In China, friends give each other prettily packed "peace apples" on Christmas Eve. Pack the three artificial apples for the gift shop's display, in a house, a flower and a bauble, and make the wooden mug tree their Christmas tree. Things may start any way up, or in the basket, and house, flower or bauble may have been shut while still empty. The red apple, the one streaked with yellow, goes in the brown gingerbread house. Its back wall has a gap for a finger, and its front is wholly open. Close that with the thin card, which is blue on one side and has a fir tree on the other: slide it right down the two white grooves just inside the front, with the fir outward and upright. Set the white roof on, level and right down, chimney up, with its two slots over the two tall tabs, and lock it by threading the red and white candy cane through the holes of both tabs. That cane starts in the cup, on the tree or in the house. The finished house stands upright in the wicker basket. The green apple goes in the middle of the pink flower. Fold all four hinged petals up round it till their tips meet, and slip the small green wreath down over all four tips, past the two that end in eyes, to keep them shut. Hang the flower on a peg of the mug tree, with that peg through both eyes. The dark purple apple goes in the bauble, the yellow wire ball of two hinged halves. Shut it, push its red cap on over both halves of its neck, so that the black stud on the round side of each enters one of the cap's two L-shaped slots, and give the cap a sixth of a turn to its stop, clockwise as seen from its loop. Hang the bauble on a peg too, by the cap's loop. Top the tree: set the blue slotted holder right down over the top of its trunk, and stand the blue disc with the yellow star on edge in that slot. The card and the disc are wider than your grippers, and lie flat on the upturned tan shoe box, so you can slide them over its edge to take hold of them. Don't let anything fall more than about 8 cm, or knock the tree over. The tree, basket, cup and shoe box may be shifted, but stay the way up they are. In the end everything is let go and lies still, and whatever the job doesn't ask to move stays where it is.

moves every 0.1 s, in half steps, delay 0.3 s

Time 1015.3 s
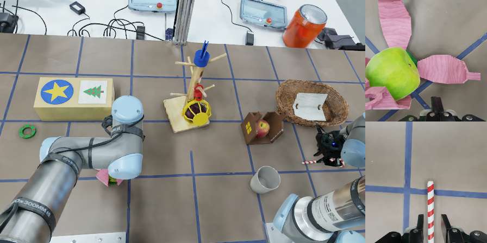C559 R672730351500600500486500599025 L486720338500600500556500583001

L524516537
L524516537
L524518539
L526518540
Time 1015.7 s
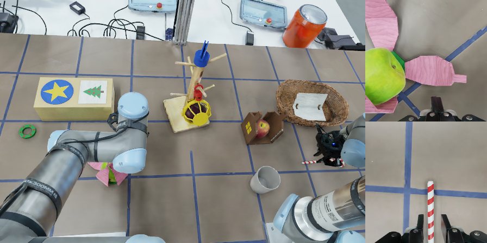C559 R672730351500600500486500599025 L489722343500600500556500583001

L526518542
L526518542
L526518542
L524518537
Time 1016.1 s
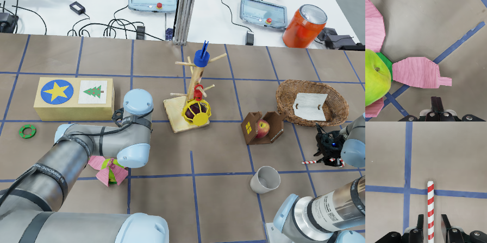C559 R672730351500600500486500599025 L492724347500600500556500583001

L516516539
L507514543
L502510538
L490506535
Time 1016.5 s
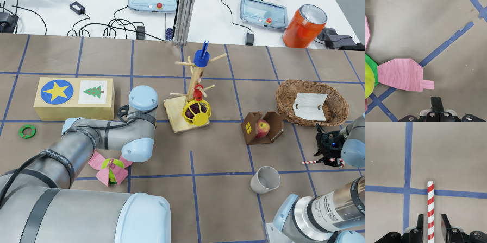C559 R672730351500600500486500599025 L495726352500600500556500583001

L480504535
L472502534
L474502527
L473500510
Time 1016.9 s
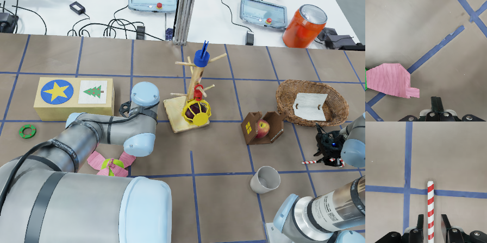C559 R672730351500600500486500599025 L494727356500600500556500583001

L474498492
L471496480
L472496472
L474488470
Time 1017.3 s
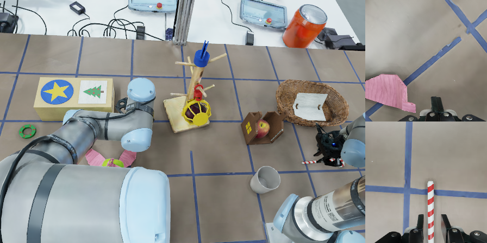C559 R672730351500600500486500599025 L491727358500600500556500583001

L478480471
L480472471
L482466471
L482464473
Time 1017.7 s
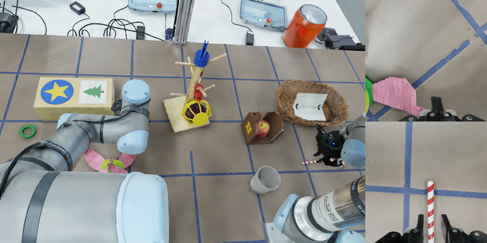C559 R672730351500600500486500599025 L487725355500600500556500583001

L482462473
L482462473
L487470479
L485474477496500502500
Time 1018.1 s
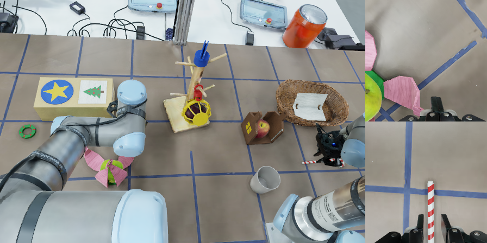C559 R672730351500600500486500599025 L485722352500600500556500583001

L484478473494500502500
L480478469492500504500
L476478467492500506500
L474478464492500506500
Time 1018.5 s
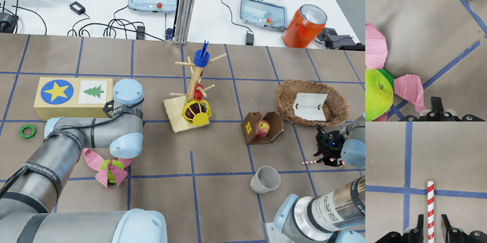C559 R672730351500600500486500599025 L483718349499600499556501583001

L474478462492500508500
L480482471492500506500
L478488469492500506500
L478492467494500504500
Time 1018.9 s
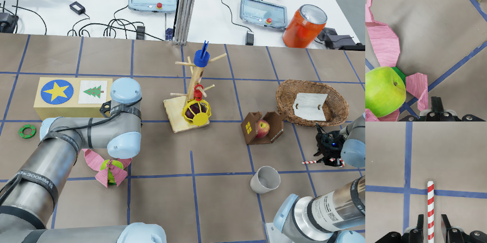C559 R672730351500600500486500599025 L480715345497600496556505583001

L474494464494500504500
L474494460494500504500
L472496458494500506500
L472496458494500506500
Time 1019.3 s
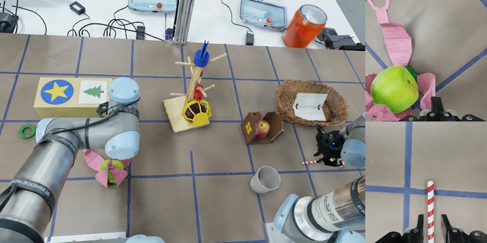C559 R672730351500600500486500599025 L478714341495600493556508582001

L471496456494500506500
L472496458494500506500
L478498469494500504500
L485498479
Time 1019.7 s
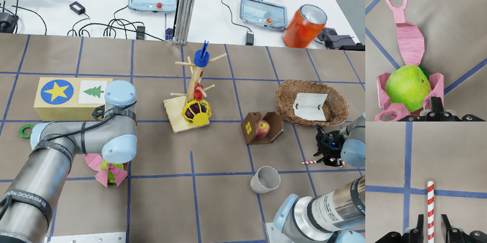C559 R672730351500600500486500599025 L475713337494599491556511582001

L486500499
L485502515
L484502525
L478504531502500498500
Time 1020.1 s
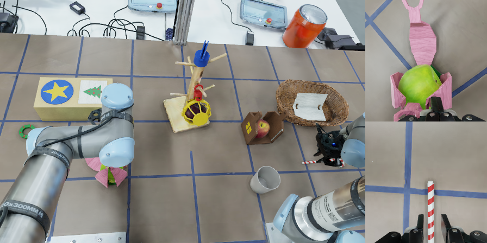C559 R672730351500600500486500599025 L472713333492599488556514582001

L472506532
L468510532
L466510532504500498500
L464512532
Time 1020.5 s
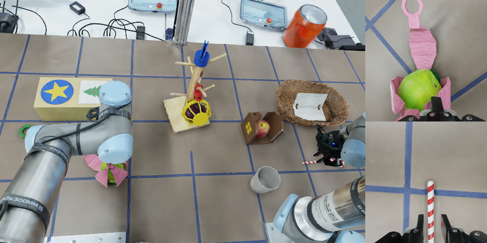C559 R672730351500600500486500599025 L470714336492599488556514582001

L462512532504500498500
L462512532
L468510528
L468510528504500498500
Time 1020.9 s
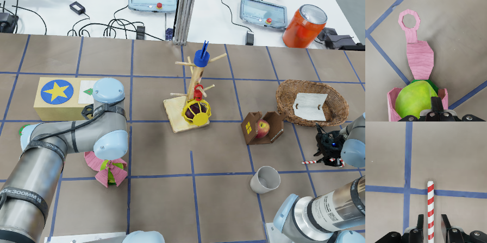C559 R672730351500600500486500599025 L466715339493599490556512582001

L466510528
L464510530504500496500
L464510530
L462510532
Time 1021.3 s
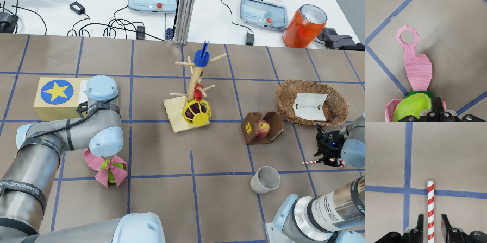C559 R672730351500600500486500599025 L462716343494599492556510582001

L462510532504500496500
L462512532
L468510528
L468510528
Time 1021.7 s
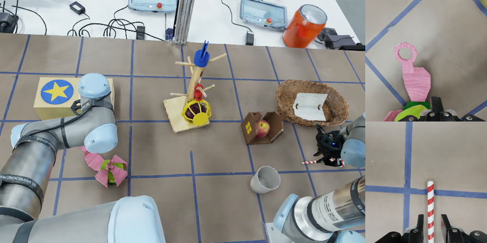C559 R672730351500600500486500599025 L457718347495600493556508583001

L466510528504500498500
L464510530
L462510530
L462512532504500498500
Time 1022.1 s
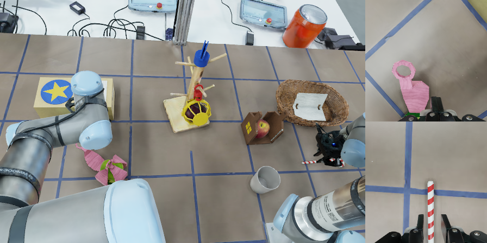C559 R672730351500600500486500599025 L453719350496600494556507583001

L462512532
L462512532504500496500
L468510526
L468510526
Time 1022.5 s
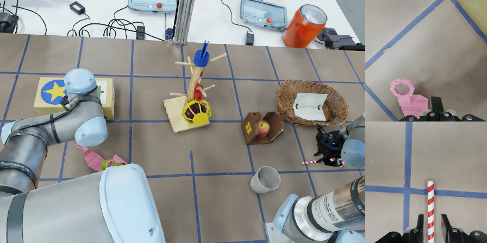C559 R672730351500600500486500599025 L449720353497600496556505583001

L466510526
L464510528504500498500
L462512530
L460512530504500496500
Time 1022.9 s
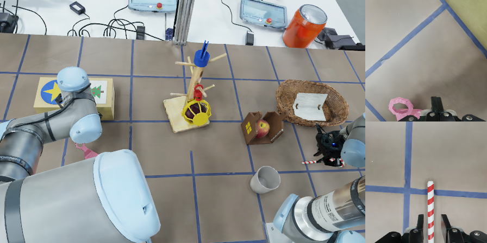C559 R672730351500600500486500599025 L445721356498600497556504583001

L460512530
L467510524
L465508514
L462506502
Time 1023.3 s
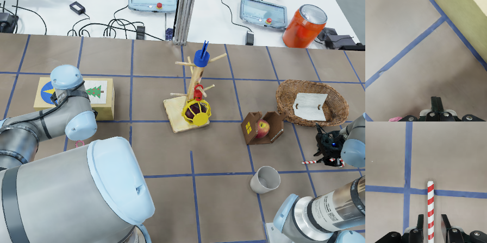C559 R672730351500600500486500599025 L441723359499600498556502583001

L464504496502500500500
L465504486
L467504478
L470502470
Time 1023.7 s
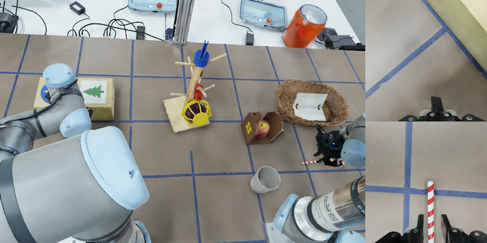C559 R672730351500600500486500599025 L437724361500600499556501583001

L470500466
L474500468
L490498469
L506498470
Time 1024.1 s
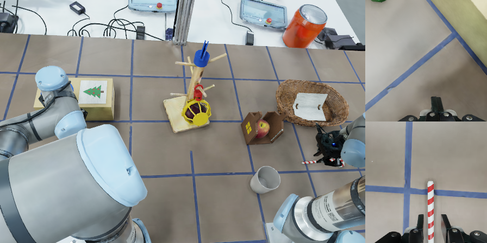C559 R672730351500600500486500599025 L433724358500600500556501583001

L520496471
L528496470
L532488472
L531480476
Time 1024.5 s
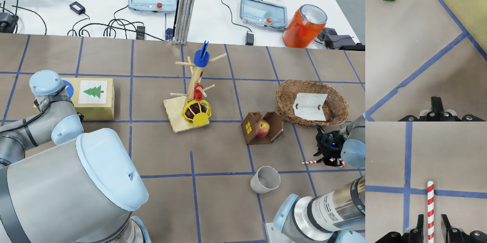C559 R672730351500600500486500599025 L432724354500600500556500583001

L531472478
L531468480
L531466480
L531464480
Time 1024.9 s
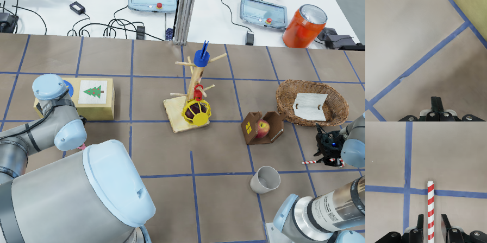C559 R672730351500600500486500599025 L436722351500600500556500583001

L527468482
L529470480
L531472480
L533474478
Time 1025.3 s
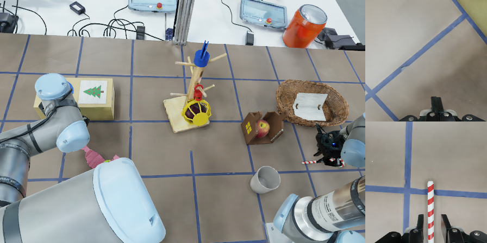C559 R672730351500600500486500599025 L439717348500600500556500583001

L533476478
L535484476
L538490474
L540494472
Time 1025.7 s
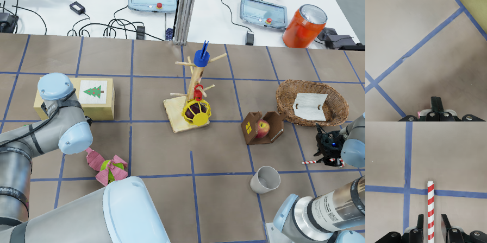C559 R672730351500600500486500599025 L442715346500600500556500583001

L542496470
L542498470
L542500470
L542500470
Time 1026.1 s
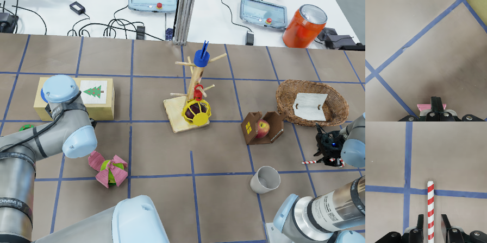C559 R672730351500600500486500599025 L447713343500600500556500583001

L542500470
L533500478
L533500478
L535502476
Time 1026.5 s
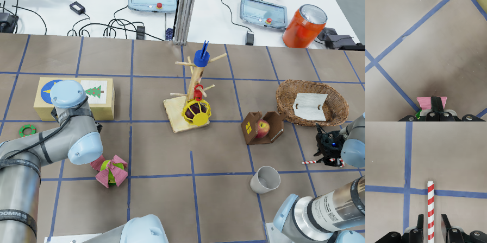C559 R672730351500600500486500599025 L452713339500600500556500583001

L538502474
L538504472
L538506470
L536506470
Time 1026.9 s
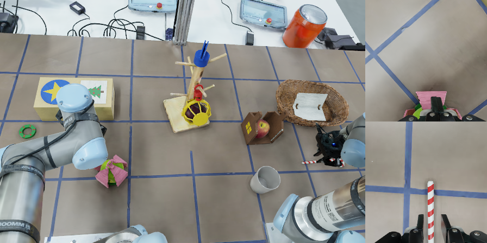C559 R672730351500600500486500599025 L455712338499600501556500583001

L534508472
L531508476
L527508478
L525508479
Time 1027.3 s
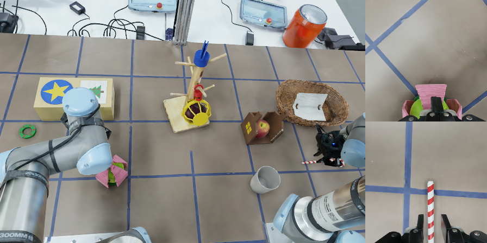C559 R672730351500600500486500599025 L459712335499600501556500583001

L523506483
L519502487
L517502489
L513502491
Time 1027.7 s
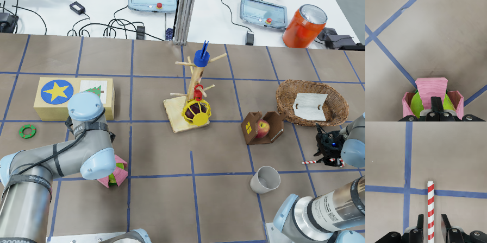C559 R672730351500600500486500599025 L462713332500600500556500583001

L508500494
L498492502
L490484507
L483476511
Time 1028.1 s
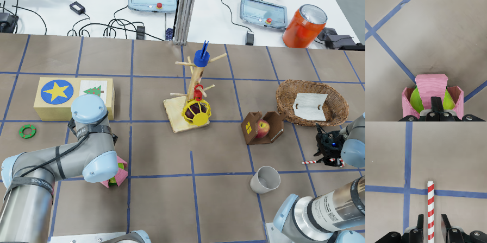C559 R672730351500600500486500599025 L464713331500600500556500583001

L483478511
L487484509
L492490506
L496494504
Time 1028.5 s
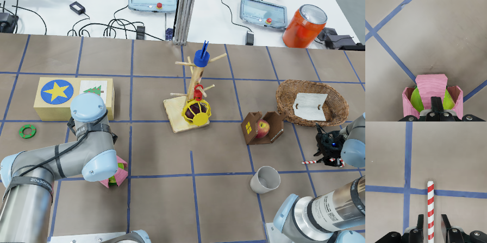C559 R672730351500600500486500599025 L463711332500600500556500583001

L498496502
hold
hold
hold
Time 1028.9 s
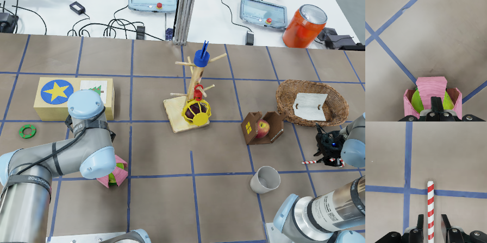C559 R672730351500600500486500599025 L462710333500600500556500583001

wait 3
L500500500500500500540
L500500500500500500540
L500500500500500500540
L500500500500500498540
L500500500500500498540
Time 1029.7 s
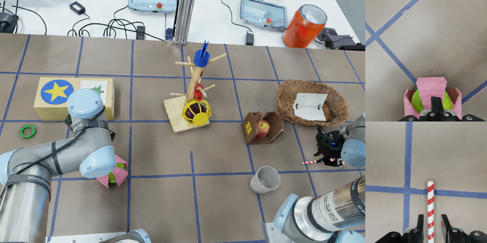C559 R672730351500600500486500599025 L462710333500600500556500583001

L500500500500500498530
L500500500500500500515
L500500500500500500514
L500502500500500500508
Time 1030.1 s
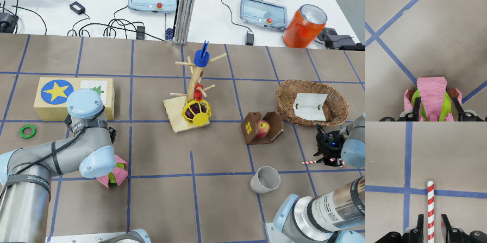C559 R672730351500600500486500599025 L462710333500600500556500583044

hold
hold
hold
hold
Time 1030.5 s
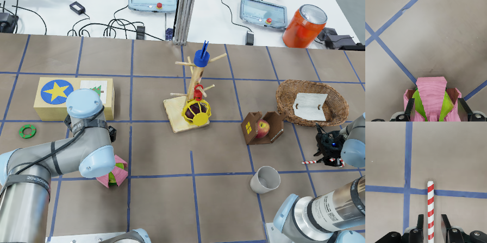C559 R672730351500600500486500599025 L462710333500600500556500583055

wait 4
L508502492
L519506485
L527510480
L531512476500498500500
L534514474
L534514474
L532512474
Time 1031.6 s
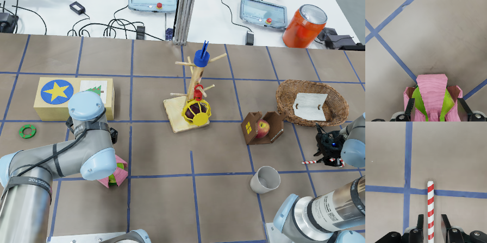C559 R672730351500600500486500599025 L464712331500600499556500583055

L523508481
L517506487
L510502493502498500460
L506502496502498500460
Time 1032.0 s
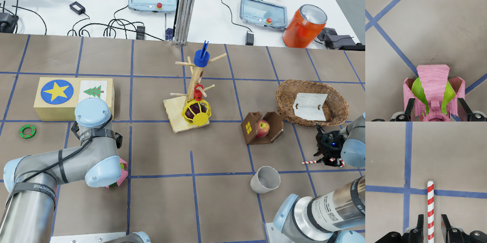C559 R672730351500600500486500599025 L468713328500600499555500583055

L502500498500498500460
hold
L502498500500500500460
L500498500500500500470
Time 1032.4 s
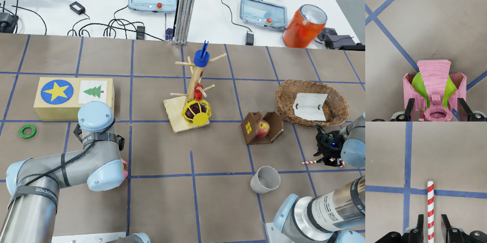C559 R672730351500600500486500599025 L469714327500600500555500584045

L500498500500500500470
L500498500500500500470
hold
hold
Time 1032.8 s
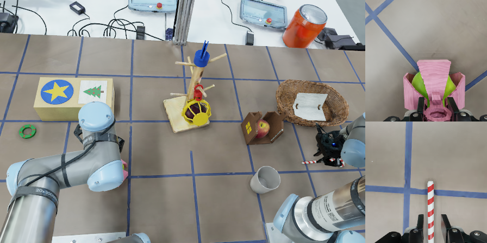C559 R672730351500600500486500599025 L469714327500600500554500584032

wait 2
L500500500500500500524
L500502500500500500524
L500502500500500500524
L500502500500500500524
L500502500500500500522
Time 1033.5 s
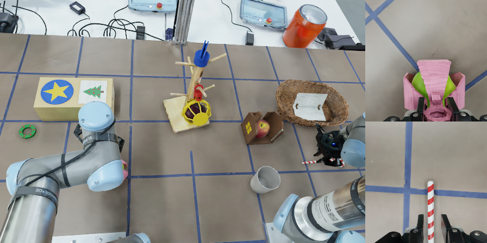C559 R672730351500600500486500599025 L469713327500600500554500584032

L500502500500500500506
hold
hold
hold
